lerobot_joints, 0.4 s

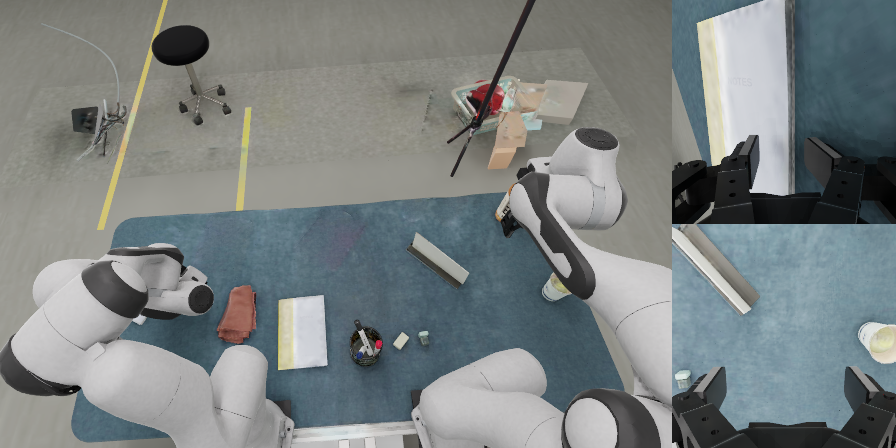R joints 18 -37 -40 -139 -24 108 -55, 351 -449 335, 0 0 -100, 2 -100 0, 81. L joints 72 24 -34 -146 141 141 -108, 386 554 26, 35 62 -70, -35 -61 -71, 35. Camera -108 28 1192, 52 -2 -85, -7 -100 -2
{"right_j1.pos": 17.6, "right_j2.pos": -36.7, "right_j3.pos": -40.1, "right_j4.pos": -138.7, "right_j5.pos": -24.0, "right_j6.pos": 107.5, "right_j7.pos": -54.7, "right_grip.pos": 95, "left_j1.pos": 71.8, "left_j2.pos": 23.8, "left_j3.pos": -34.4, "left_j4.pos": -145.6, "left_j5.pos": 140.7, "left_j6.pos": 140.7, "left_j7.pos": -107.7, "left_grip.pos": 41}

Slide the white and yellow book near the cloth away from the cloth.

{"right_j1.pos": 17.6, "right_j2.pos": -36.7, "right_j3.pos": -40.1, "right_j4.pos": -138.7, "right_j5.pos": -24.0, "right_j6.pos": 107.5, "right_j7.pos": -54.7, "right_grip.pos": 95, "left_j1.pos": 72.1, "left_j2.pos": 23.5, "left_j3.pos": -34.2, "left_j4.pos": -144.7, "left_j5.pos": 140.3, "left_j6.pos": 142.1, "left_j7.pos": -106.7, "left_grip.pos": 41}
